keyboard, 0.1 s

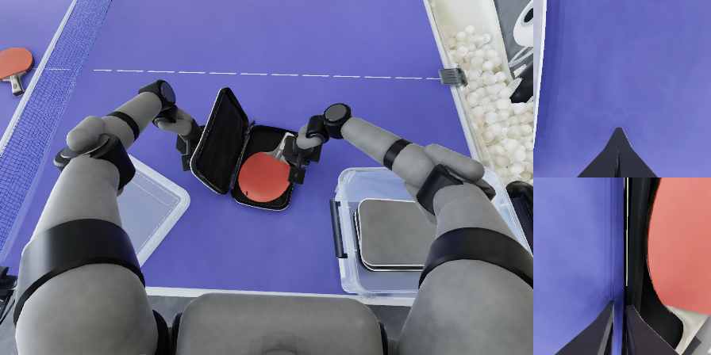R 97 762 403, 0 100 -1, -97 0 24, 9. L -184 740 426, 23 97 -7, -97 23 -6, 0. Camera 775, 0 91 42, 100 0 0

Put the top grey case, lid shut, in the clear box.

R> d1 f1 x9 L> d13 s2
